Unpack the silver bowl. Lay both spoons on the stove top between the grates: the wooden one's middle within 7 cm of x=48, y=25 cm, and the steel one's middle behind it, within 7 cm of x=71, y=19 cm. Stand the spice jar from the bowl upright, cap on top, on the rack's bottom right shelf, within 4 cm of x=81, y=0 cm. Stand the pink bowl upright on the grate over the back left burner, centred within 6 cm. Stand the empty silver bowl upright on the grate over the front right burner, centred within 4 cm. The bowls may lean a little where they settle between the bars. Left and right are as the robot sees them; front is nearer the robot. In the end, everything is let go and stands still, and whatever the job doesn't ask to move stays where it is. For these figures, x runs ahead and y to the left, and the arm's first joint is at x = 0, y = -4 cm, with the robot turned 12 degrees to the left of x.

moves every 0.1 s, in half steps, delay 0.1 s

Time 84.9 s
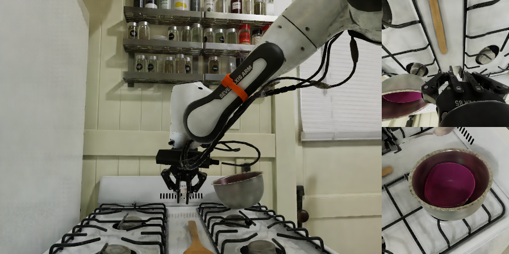C495 R494540439496594533401493508022e585435350

R485536511482464488490
R486530509486478491490
R486526507489486496490
R487524505492492498490
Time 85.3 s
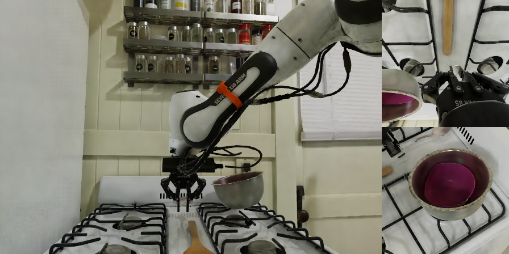C495 R494546439497596527400499493022e584438355

R489522504492494498490
R489520506494496499490
R488520508496496499490
R488518510
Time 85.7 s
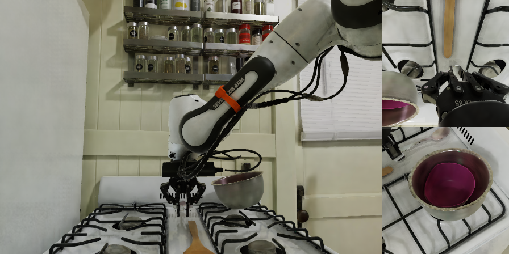C495 R494549439498597525400500492022e583440356

R488512510
R485508511
R485504511
R485504511
